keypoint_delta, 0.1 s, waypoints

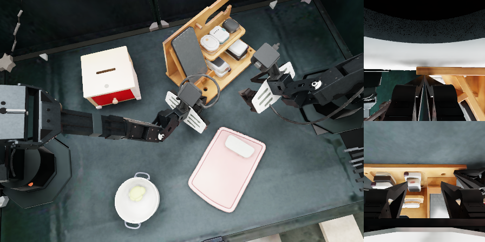R 160 577 294, -49 74 46, -70 -2 -72, 54. L 41 642 286, 65 41 64, -70 1 71, 0. Camera 665, -4 95 32, 100 5 0

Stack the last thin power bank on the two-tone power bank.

R506490478502505496500505486 L492517501492514498492514498
